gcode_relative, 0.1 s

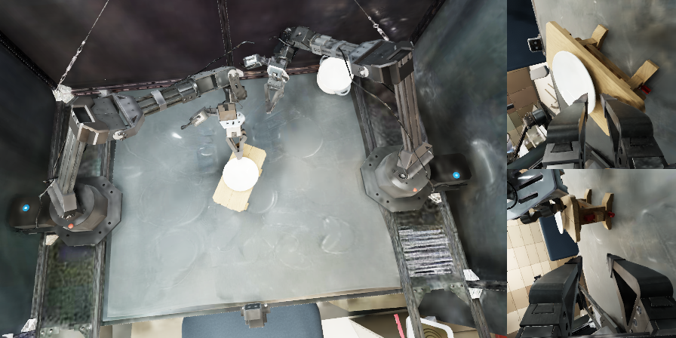R 224 -101 118, -82 42 -38, 34 -18 -92, 28. L 88 -1 124, -74 0 -67, 67 -2 -74, 14. Camera -222 -22 923, 31 -2 -95, -10 -99 -2

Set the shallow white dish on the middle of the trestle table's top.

T1 G91 G1 X0.0 Y0.0 Z0.0 A0.0 B0.0 C0.0 S28.2
T2 G91 G1 X2.0 Y0.5 Z3.2 A0.0 B0.0 C0.0 S17.5
